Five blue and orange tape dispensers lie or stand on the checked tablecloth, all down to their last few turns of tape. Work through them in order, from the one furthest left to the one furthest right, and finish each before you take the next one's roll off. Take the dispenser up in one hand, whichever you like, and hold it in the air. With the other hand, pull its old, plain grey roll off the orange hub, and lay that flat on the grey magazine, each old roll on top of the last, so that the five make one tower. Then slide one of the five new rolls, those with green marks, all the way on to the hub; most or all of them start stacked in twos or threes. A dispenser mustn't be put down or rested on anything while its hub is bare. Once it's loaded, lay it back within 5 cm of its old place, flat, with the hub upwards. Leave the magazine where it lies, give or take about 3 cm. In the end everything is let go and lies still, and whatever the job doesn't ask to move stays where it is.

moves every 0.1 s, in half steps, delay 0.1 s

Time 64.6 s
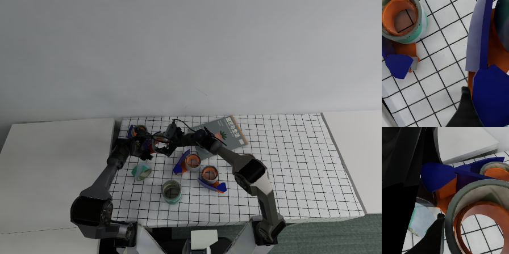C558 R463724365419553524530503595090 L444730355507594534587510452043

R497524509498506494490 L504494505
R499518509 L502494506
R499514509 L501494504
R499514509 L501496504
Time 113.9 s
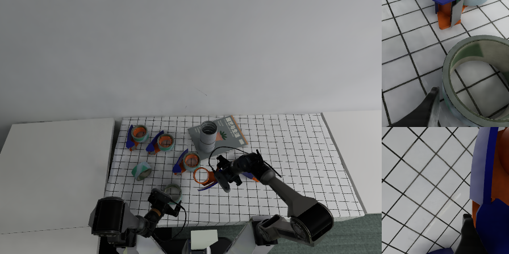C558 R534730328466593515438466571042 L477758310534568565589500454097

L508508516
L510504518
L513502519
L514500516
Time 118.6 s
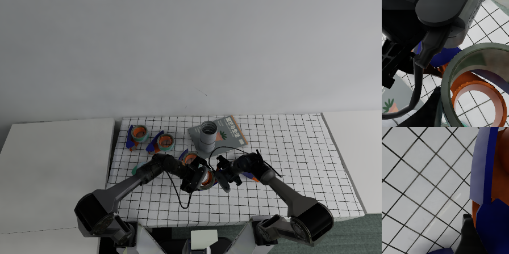C558 R534730328466593515438466571042 L514716319564576502454541421091

hold
L497506505
L495510510499498503490
L497520509497498503490
L500528506493498504490
L500532506492498507490
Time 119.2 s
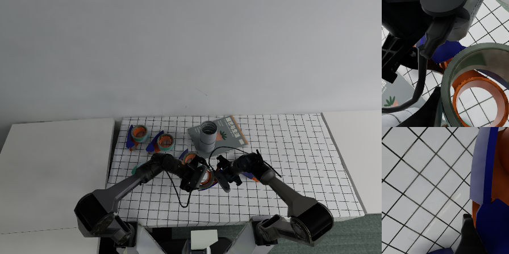C558 R534730328466593515438466571042 L513716320564576503455542421091

L500530506494498506490
L502526506493498504490
L500522506495498504490
L501520508495498504490
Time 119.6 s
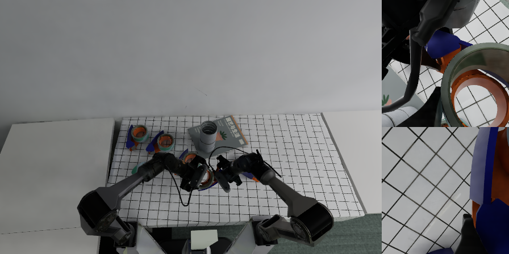C558 R534730328466593515438466571042 L513720321562578502454538420091

L501518510495498504490
L502518512494498502490
L500518513494498502490
L500524513494498500490
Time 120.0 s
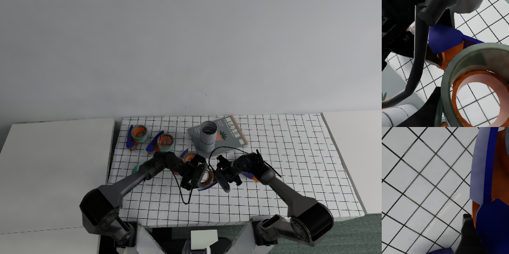C558 R534730328466593515438466571042 L513721323561579501455537419091

L499530511489498499490
L500538513487500498490
L499542511486500496490
L499542511487500498490
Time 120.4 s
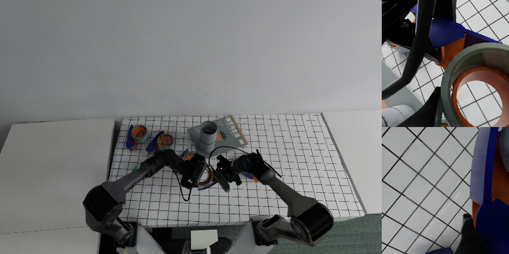C558 R534730328466593515439466571042 L513724325562578498455533417091

L499538509489498499490
L499528504492498501490
L501520502494498500490
L501514497
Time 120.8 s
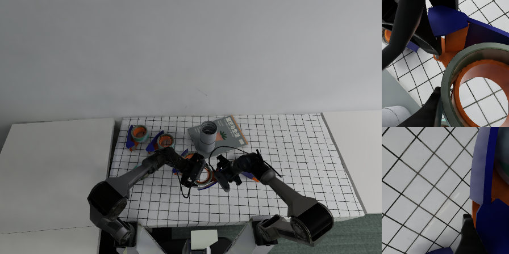C558 R534730328466593516439466572042 L512728326563578495456531416091

L499514498
L499514498
L499514498
L499512498
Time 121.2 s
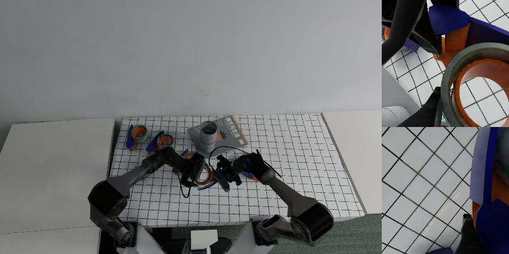C558 R534730328466593515439466572042 L512729326563577495456530416091

L499508498
L500504500
hold
hold
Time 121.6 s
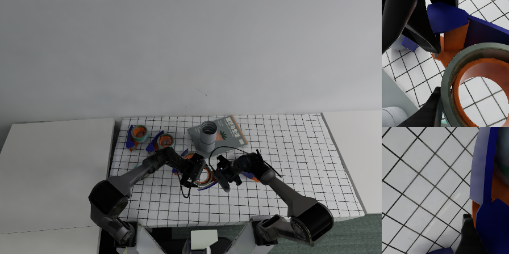C558 R534730328466593515439466572042 L512729326563577494456529415091

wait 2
L499502498500500500514
L499500498500500500508
L494486496501500502506
L490470495
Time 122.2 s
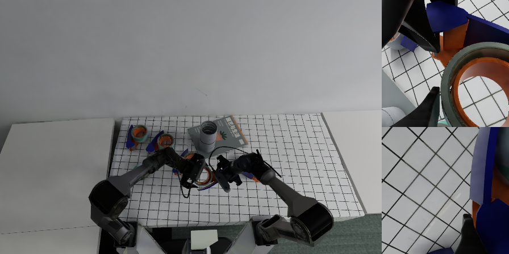C558 R534730328466593515439466571042 L512730326563577494456529415096

L482444491
L475418487
R504506501496506501490 L472410486
R508514499492512501490 L470412487
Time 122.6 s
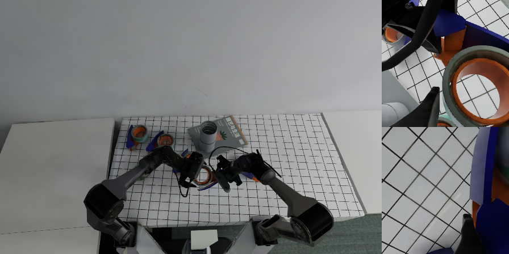C558 R534730328466593515439466571042 L510722325563578494457529414097

R518544490475530502490 L478442492
R530572484459548503490 L487466498
R535596484451560504490 L496490501501502502500
R532606487448566503490 L501500502
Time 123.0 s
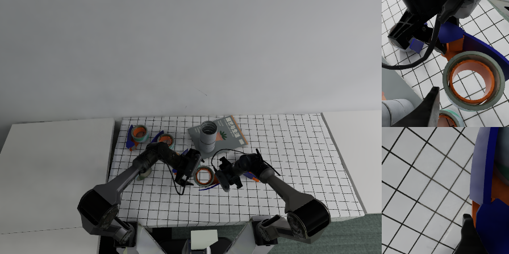C558 R537738325468594506450478584042 L508715324563577494457529414097

R520600497461554503490
R511590503473540501490
R506566504487524500490
R504548505496512501490 L500496500
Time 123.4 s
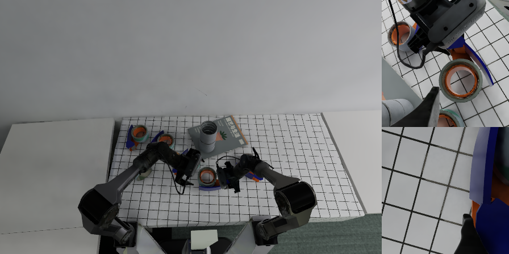C558 R540753324468594494476498597042 L508715325563578494457528414097

R503530503498504501531 L501496502
R503518501498502501531 L501496502
R503510501500502500526
R504508499500502500507
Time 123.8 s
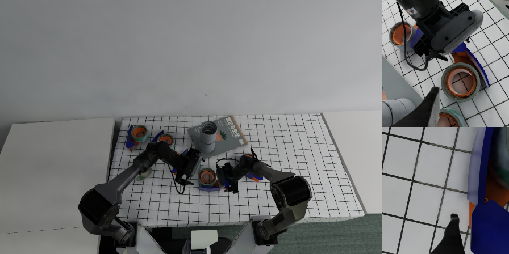C558 R540757324467594495479498598068 L508715325563578494456529415097

R506508498
R507510496
R507510496
R505508496
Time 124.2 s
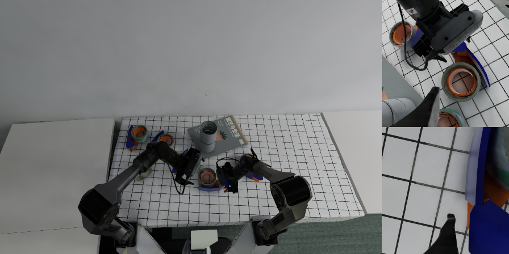C558 R540758325466594495479497598072 L508715325563578494456529415097

R503504497
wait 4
R503490501
R506480500
R513452502
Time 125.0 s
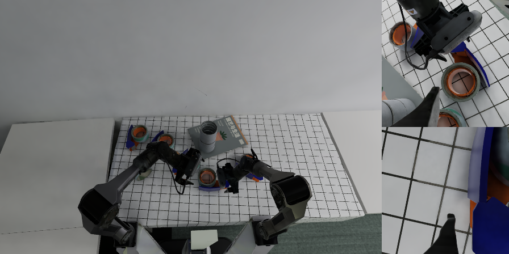C558 R541758324467594495480498598072 L508715325563578494456529415097

R518426503
R532412506499502498500
R542408507499506498500
R577426510499522498500
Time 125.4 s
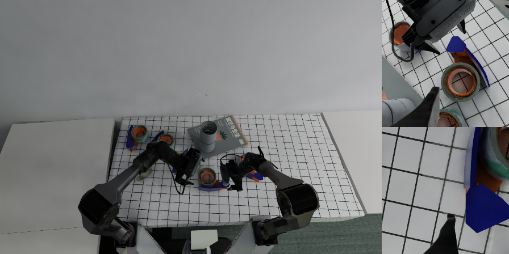C558 R543750325466594495481498598072 L508715325563578494456529415097

R603442512499538496500
R630466516499552496500
R645480517499558496500
R646496515501560496500
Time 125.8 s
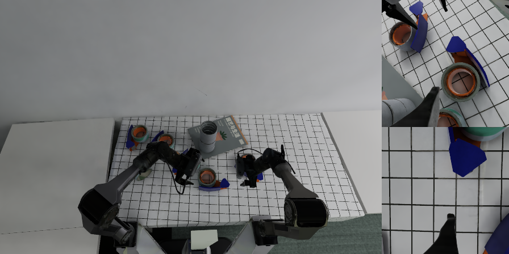C558 R562740328467594502505499600072 L508715325563578494456529415097

R642506509501558496500
R616514508499548496500
R596520508499540498500
R557516506499522498500
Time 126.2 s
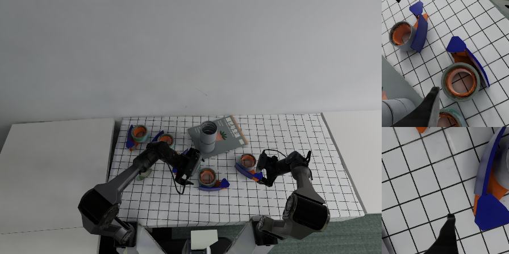C558 R583742330470595512539500592072 L508715325563578494456529415097

R529506505501510497500
R510498505
R504498505
R503498503
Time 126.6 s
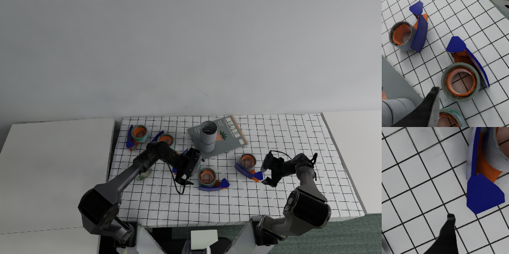C558 R588743331472595514545500589072 L508715325563578494456529415097

R503496503
R503498503
R501498504
R501498504
R501498504
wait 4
R494516502
R487532504499498498500
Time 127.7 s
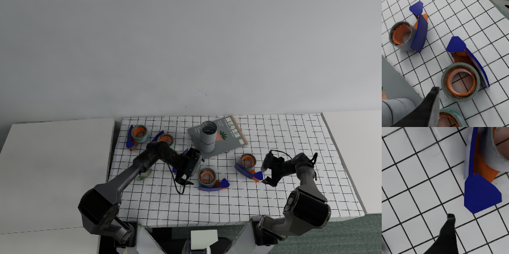C558 R589743331472595515545499589072 L508715325563578494456529415097

R479556507
R473576507
R475574506
R477566506
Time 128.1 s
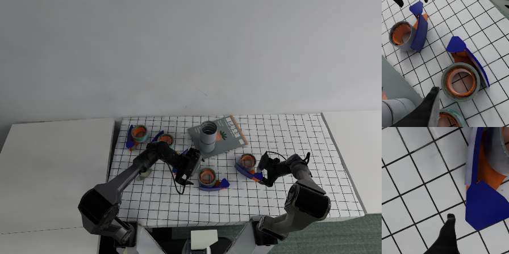C558 R586752333473595514544499590072 L508715325563578494456529415097

R482544502
R487530498
R490516495
R493510492
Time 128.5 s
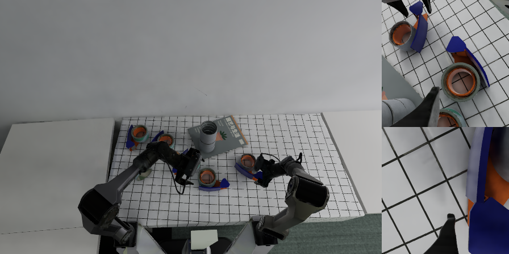C558 R584759335474595515544498590072 L508715325563578494456529415097

R492506490499500503460
R492506490499500503460
R492504490499500503460
R493504492498500501460
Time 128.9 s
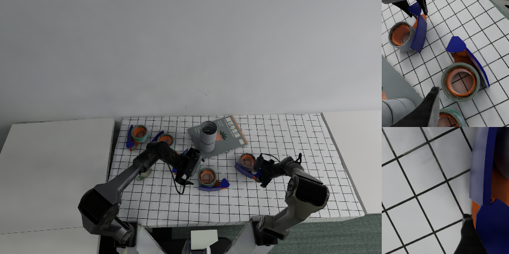C558 R584759335474595516544498590042 L508715325563578494456529415097

R495504491498500501460
R495504491498500501460
R497492492 L504498499
R497482492 L508498497500502500500
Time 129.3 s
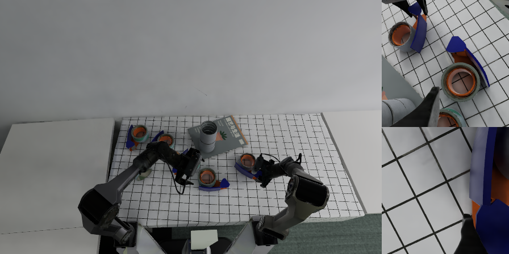C558 R584759335474595516545497589042 L508715325563578494456529415097

R489458493500494500490 L516498497501504502500
R480432496504486499490 L521498493501506502500
R449408498516464497490 L527496491501508502500
R422394499525444494490 L528496491500508500500
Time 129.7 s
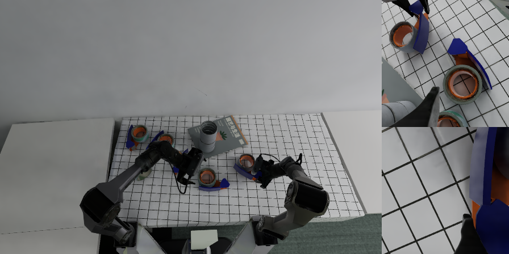C558 R581754332473595515541497591042 L510714325562578494455529416097

R391392494532422489490 L528496491500508500500
R374394489537408485490 L528496491500508500500
R370408482539400483490 L528496491501508502500
R371418480540398482490 L526496489501508502500
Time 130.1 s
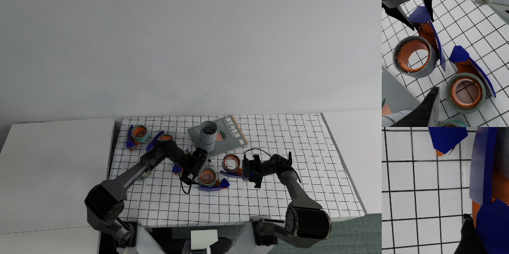C558 R566741331471594517505483598042 L514714325562578491452529417097

R393436483536410482490 L522498491501506502500
R411446487532424483490 L516500492
R449462498522456491490 L511500494
R477470506513480496490 L506500494
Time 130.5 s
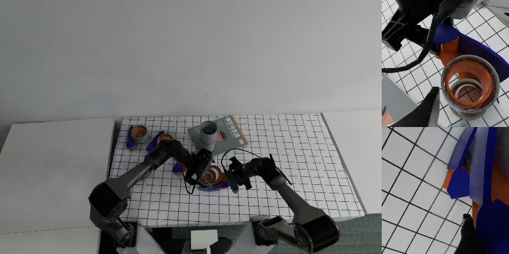C558 R546732326470594517452469582042 L518713324561579490449529419097

R493476511508494499490 L504500494
R497476511509498501490 L503500497
R498478513507498502490
R498478513507498502490
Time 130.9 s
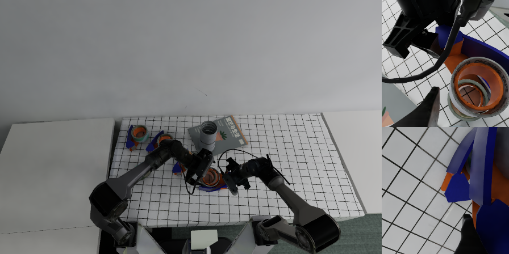C558 R544731326470594518444468577042 L518713324561579490449528419097

R499482509506500500490
R500488506
R501494504
hold
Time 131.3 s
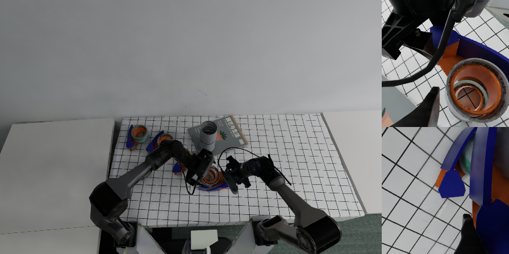C558 R544729327470593520443465575042 L518713323561579489449528419097

hold
hold
hold
hold
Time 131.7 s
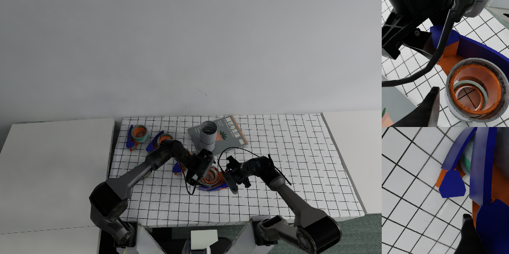C558 R544729327470593520444466575042 L518713323561579489449528419097

L504514501499498498500
L509528501501492496500
L516552505503490495500
L524566509503490495500
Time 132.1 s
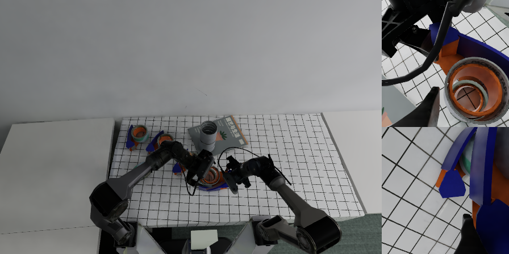C558 R544729327470593520444466576042 L519716323561579490450529418097

L525562511501492496500
L523556511
L515538508
L509524503
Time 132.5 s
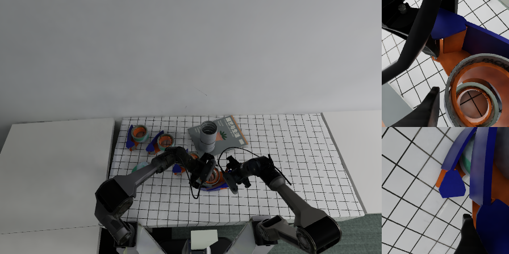C558 R544729327470593520444466576042 L522726325562578493453530417097

L504512501
L502506499
L502504499
L501504497
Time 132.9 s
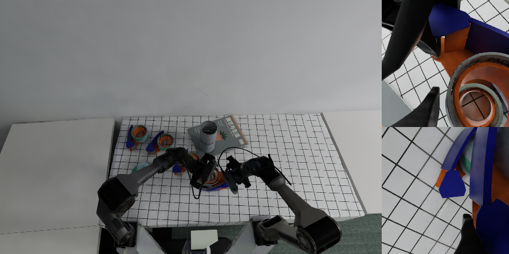C558 R544729327470593520444466576042 L523728325563578493453531417097

L501504497499500498460
L499502498499500498460
L500502500500500500460
L500502500500500500460
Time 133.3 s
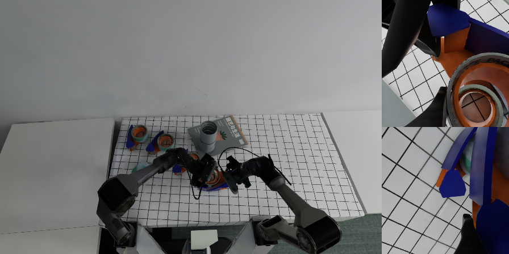C558 R544729327470593520444466575042 L523728325563577493454531417083

L498500501500500500460
L499494496
L500486494
L499468485
L501450478
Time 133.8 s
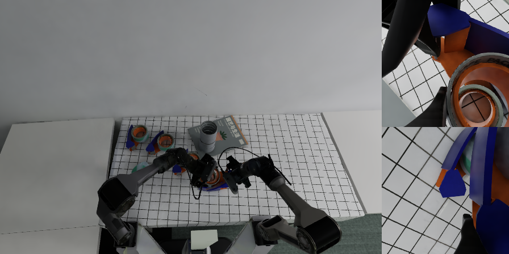C558 R544729327470593520444466575042 L523728325563577494454530416083

L503426470
L503410465
L492408484498498501490
L481412500497496503490
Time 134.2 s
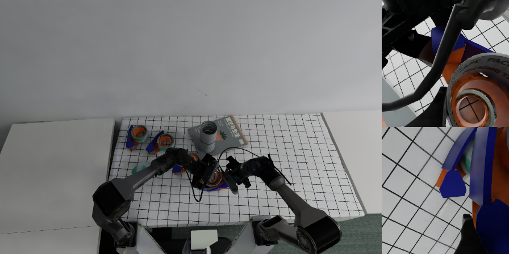C558 R544729327470593520443466575042 L524720322563577494455530416083

L470416561489480504490
L463420611479464501490
L472432663475444494490
L485450690471432489490
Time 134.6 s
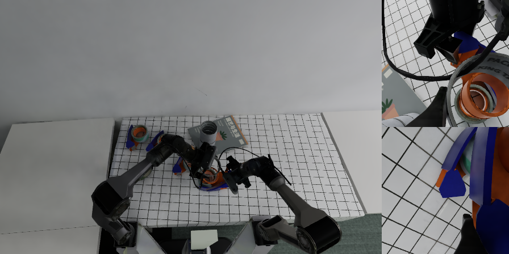C558 R544729327470593520443466575042 L522706327563577493461525411083

L503464697469426483490
L511472697468424479490
L514486675472428478490
L513498654476432478490
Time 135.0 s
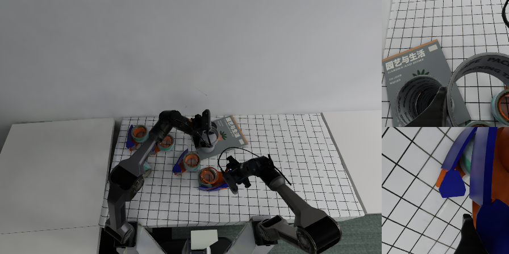C558 R544729327470593520443466575042 L522701363569572510506508401083

L509510609484450484490
L502516575492464488490
L497510541500480494490
L495502523503490497490
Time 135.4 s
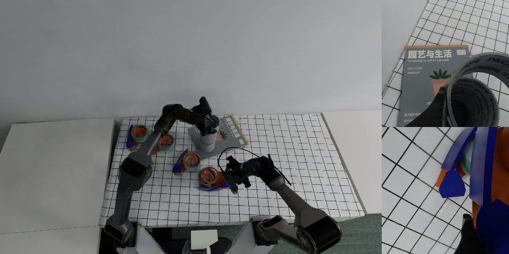C558 R544729327470593520444466575042 L524706379570568520532496405083

L494496513503494497490
L495492510504496499490
L495490510
L494484508505496496490
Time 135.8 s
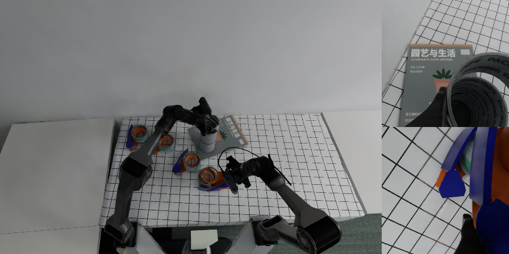C558 R544729327470593520444466575042 L524708380570568522534496406083

L494486508506496498490
L496484508
L496480506
L495482504
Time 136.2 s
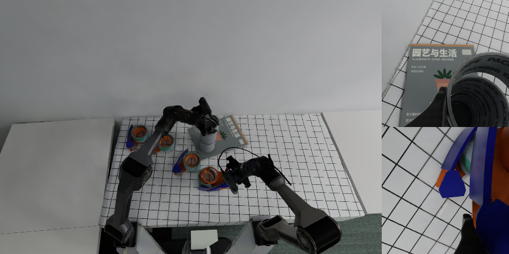C558 R544729327470593520444466575042 L524709381569568523535496406083

L497486503
L497492505
L499496503
hold
